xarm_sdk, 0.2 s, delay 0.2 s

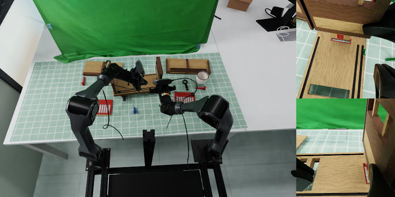R 381 -54 139, 94 9 -33, 9 -100 0, 14. L 362 33 159, 14 -69 -71, -97 -24 4, 0. Camera -170 45 951, 48 -3 -88, -5 -100 1
right.set_servo_cartesian([381.3, -54.3, 139.1, -179.4, -70.6, 4.6])
right.set_gripper_position(119)
left.set_servo_cartesian([362.4, 33.3, 159.4, 177.0, -44.7, -74.1])
left.set_gripper_position(0)

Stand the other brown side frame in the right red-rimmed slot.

right.set_servo_cartesian([381.2, -54.9, 127.3, -180.2, -70.5, 5.3])
right.set_gripper_position(0)
left.set_servo_cartesian([362.4, 33.3, 159.3, 177.0, -44.7, -74.0])
